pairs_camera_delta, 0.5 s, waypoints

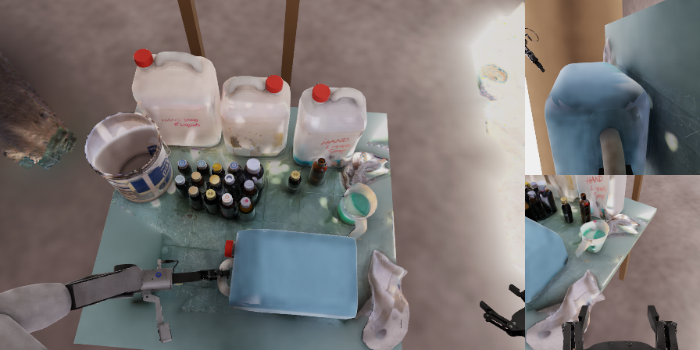R 509 265 777, -34 -44 83, 90 -40 16, 70. L -104 273 990, 97 -2 23, -21 38 90, 24. Camera 1109, 0 -41 -91

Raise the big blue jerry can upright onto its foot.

L: position x=-10 y=-10 z=-9 rotation rx=+0.9 ry=+2.2 rz=-1.2 grip=-24
